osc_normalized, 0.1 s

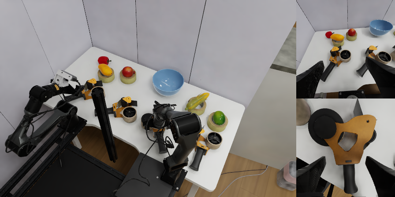R 177 -135 82, 19 12 -97, 53 -85 0, 96. L 104 320 262, 85 1 -53, 1 -100 -2, 100. Camera -435 -399 1144, 56 30 -77, 48 -88 1

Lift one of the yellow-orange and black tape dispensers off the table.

[0.001, 0.000, -0.030, 0.006, 0.000, 0.003, -0.90, 0.000, 0.000, 0.000, 0.000, 0.000, 0.000, -1.00]
